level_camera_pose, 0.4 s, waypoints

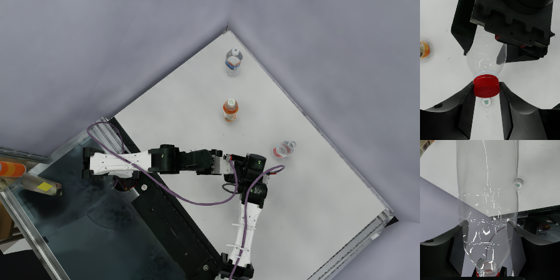R 72 1044 99, -19 89 41, -28 35 -89, 51. L 21 992 93, 72 69 4, -2 8 -100, 30. Camera 1247, 0 98 18, 100 0 0
R518761275481589541472535411051 L505748273572569504498508400030

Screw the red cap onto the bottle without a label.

R518760275480588542471536411010 L507750275571570507463546420000
